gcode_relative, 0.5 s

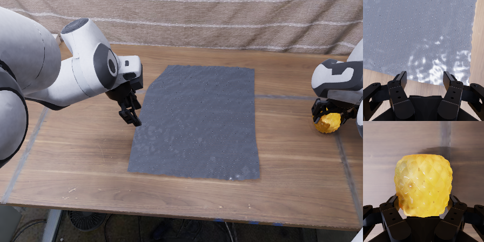R 629 -489 52, 0 0 -100, -3 -100 0, 71. L 548 135 142, 0 -31 -95, -98 -16 5, 60. Camera -14 -36 871, 60 4 -80, 6 -100 0

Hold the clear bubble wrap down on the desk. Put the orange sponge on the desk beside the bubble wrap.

T1 G91 G1 X0.1 Y-0.2 Z0.8 A0.1 B0.2 C0.0 S30.8
T2 G91 G1 X1.0 Y-0.9 Z-0.7 A-0.2 B0.0 C0.0 S84.9
